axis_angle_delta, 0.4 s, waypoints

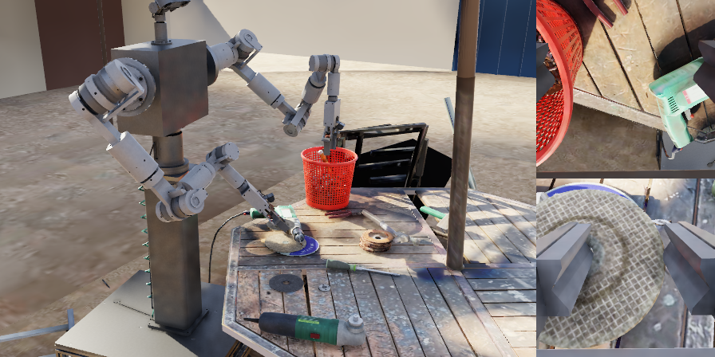R 329 95 120, 57 37 -74, 54 -84 0, 42. L 398 460 287, -1 -3 -100, -2 -100 3, 74. Camera 901 -1614 948, -32 88 -34, 94 34 0

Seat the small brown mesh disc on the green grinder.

right position: 6.3 -7.0 -2.7; rotation: -0.21 0.55 -0.81 6.2; gripper: 4.0
left position: 0.0 0.0 0.0; rotation: 0.85 -0.43 -0.31 0.1
